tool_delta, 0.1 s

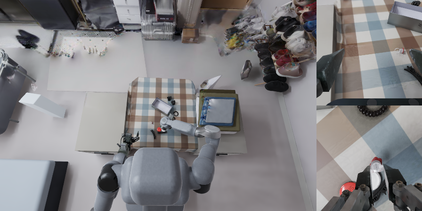R 105 1478 326, 8 99 11, 85 -1 -53, 20. L -192 1298 253, 17 55 82, 98 -1 -19, 88. Camera 1528, 1 94 34, 100 -1 0

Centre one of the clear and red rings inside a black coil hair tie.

R504498479501500500488
